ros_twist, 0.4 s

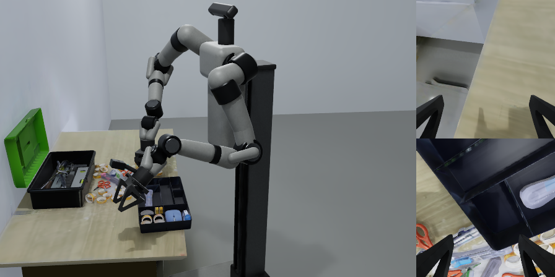R 318 -90 81, -1 1 -100, 67 74 0, 66. L 512 271 148, 74 11 -67, -2 -98 -18, 89. Base. Camera 750 1573 836, -36 -87 -34, -92 38 0

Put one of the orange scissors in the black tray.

right_twist: {linear: {x: -0.039, y: -0.089, z: 0.008}, angular: {x: 0.02, y: 0.00, z: 0.73}}
right_gripper: {position: 0.067}
left_twist: {linear: {x: 0.000, y: 0.000, z: 0.000}, angular: {x: 0.00, y: 0.00, z: 0.00}}
left_gripper: {position: 0.089}
cmd_vel: {linear: {x: 0.000, y: 0.000}, angular: {z: 0.000}}
